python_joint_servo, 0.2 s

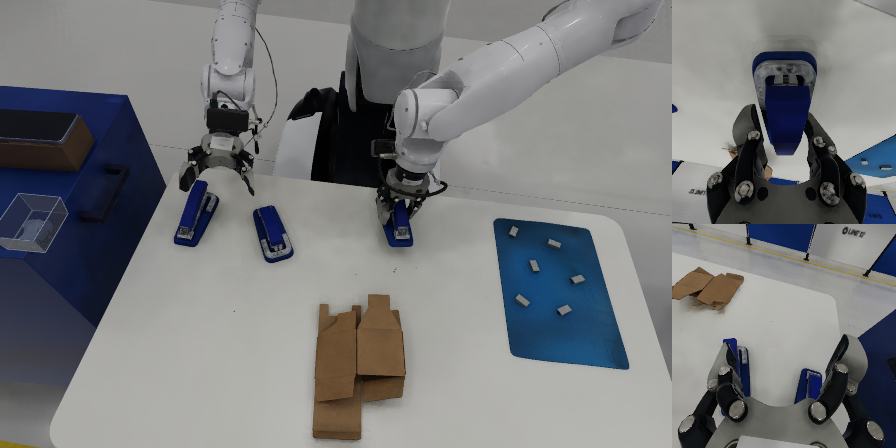R joints -100 -65 91 -103 -76 -1 1, 447 -322 141, 97 8 -23, 13 -98 17, 116. L joints 3 -78 20 -77 118 -57 10, 395 12 47, 8 -8 -99, -19 98 -9, 52. Camera 926 -90 729, -59 -2 -81, -7 100 3
right.servo_j([-1.741, -1.132, 1.589, -1.796, -1.326, -0.011, 0.010])
right.gripper.move(0.116)
left.servo_j([0.049, -1.358, 0.351, -1.350, 2.065, -0.991, 0.168])
left.gripper.move(0.052)

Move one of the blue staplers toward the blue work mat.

left.servo_j([0.052, -1.307, 0.335, -1.396, 1.796, -0.999, -0.096])
left.gripper.move(0.039)
